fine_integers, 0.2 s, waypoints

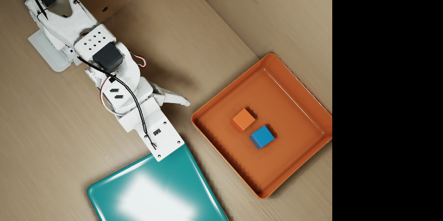R 245 16 109, 61 0 -79, -13 -99 -9, 68. Camera 354 -59 806, -17 14 -98, 64 76 0
24516,1557,10884,-29215,2402,-9890,6772

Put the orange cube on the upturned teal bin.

25852,3894,10842,-29068,1577,-9704,6592
